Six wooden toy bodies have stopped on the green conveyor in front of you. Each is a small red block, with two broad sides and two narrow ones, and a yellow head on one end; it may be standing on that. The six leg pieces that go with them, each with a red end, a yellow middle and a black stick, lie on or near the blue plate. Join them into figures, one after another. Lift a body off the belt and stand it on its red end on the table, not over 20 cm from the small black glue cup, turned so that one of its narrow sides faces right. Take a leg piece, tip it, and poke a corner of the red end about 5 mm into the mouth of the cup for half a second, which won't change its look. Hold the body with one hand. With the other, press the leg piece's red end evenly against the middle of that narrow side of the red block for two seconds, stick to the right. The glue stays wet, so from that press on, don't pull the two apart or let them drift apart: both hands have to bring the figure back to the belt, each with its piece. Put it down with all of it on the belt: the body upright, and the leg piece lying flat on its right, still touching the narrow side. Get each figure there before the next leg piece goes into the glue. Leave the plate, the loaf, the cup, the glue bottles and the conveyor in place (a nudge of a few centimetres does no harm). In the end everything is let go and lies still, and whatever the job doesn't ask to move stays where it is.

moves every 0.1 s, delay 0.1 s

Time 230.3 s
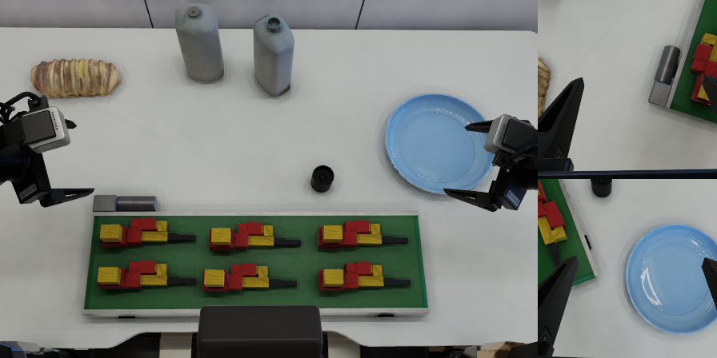C569 R569672323437567539538484591096 L436672324557575533533516407096

R504496502 L488497504500498500500
R503497501500502500500 L489498504
R503498501 L491498503
R503498501 L492498503500498500500
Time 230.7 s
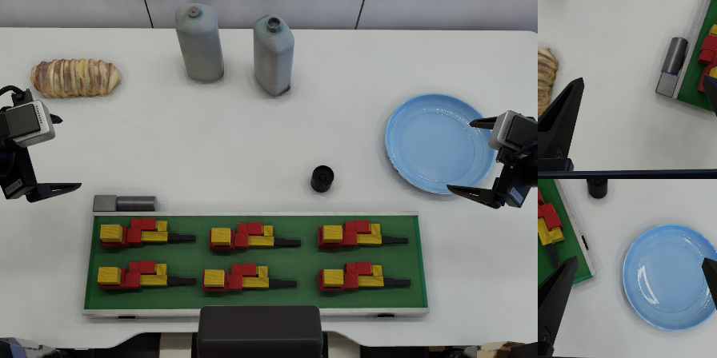C569 R570671324437567539539484590096 L432671325556576534534516407096

R503498502500502500500 L492498503
R503497501 L492498502
R503499501 L494499502
R502499501 L497500501
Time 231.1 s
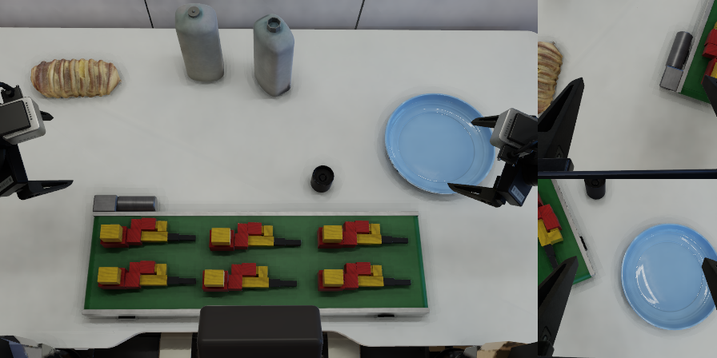C569 R570670324437567540540483590096 L429670325555576535536517408096

hold
hold
hold
hold
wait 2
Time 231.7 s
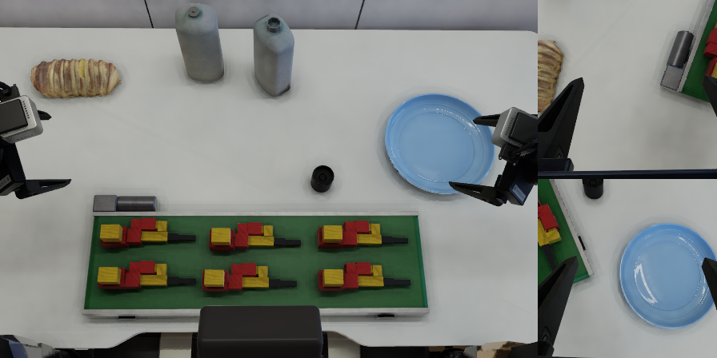C569 R571669324438567541541483590096 L429670325555576535536516408096

hold
hold
hold
hold
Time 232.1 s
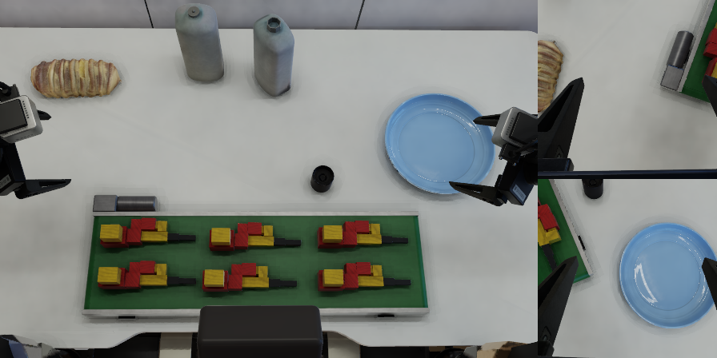C569 R571669324438567541541483590096 L429670325555576535536516408096

hold
hold
hold
hold
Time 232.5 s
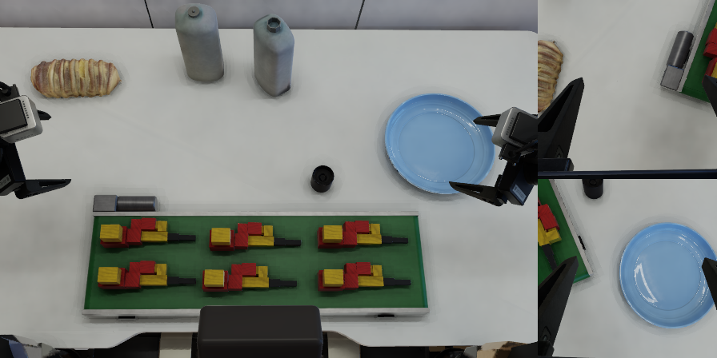C569 R571669324438567541541483590096 L429670325555576535536516408096

hold
hold
hold
hold
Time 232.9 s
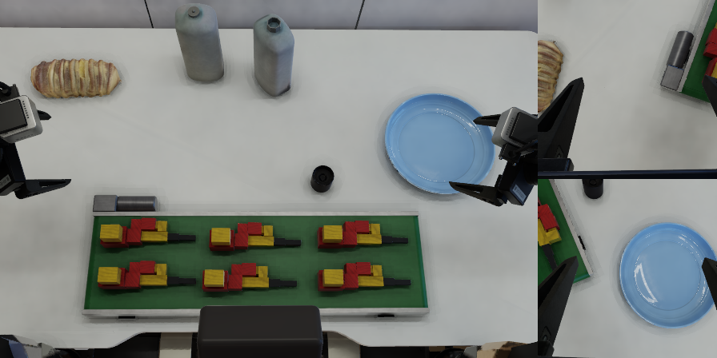C569 R571669324438567541541483590096 L429670325555576535536516408096

done
